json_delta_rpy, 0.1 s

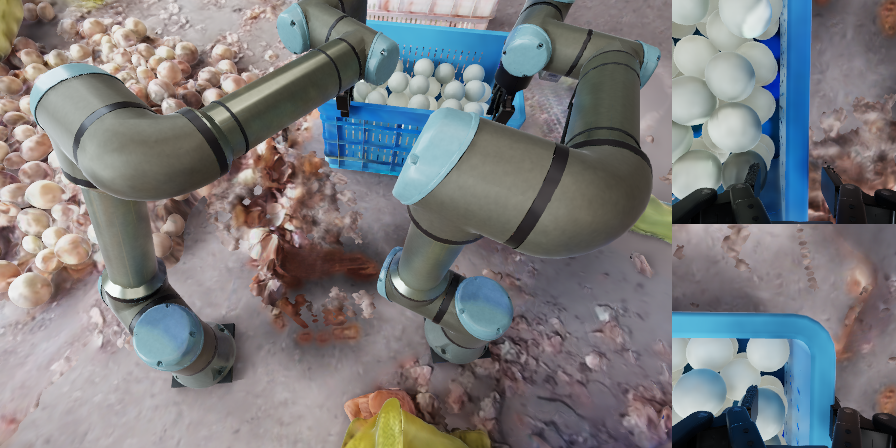R 448 -444 253, -2 1 -100, -96 26 2, 54. L 528 -91 258, 0 -1 -100, -96 28 0, 53. Camera -184 -12 923, 49 -3 -87, -9 -100 -2

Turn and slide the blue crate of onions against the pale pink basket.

{"right": {"position": {"x": -10.3, "y": 6.3, "z": -4.6}, "rotation": {"roll": 0.3, "pitch": 0.6, "yaw": 0.0}, "grip": 0.60}, "left": {"position": {"x": 0.0, "y": 1.3, "z": 0.3}}}
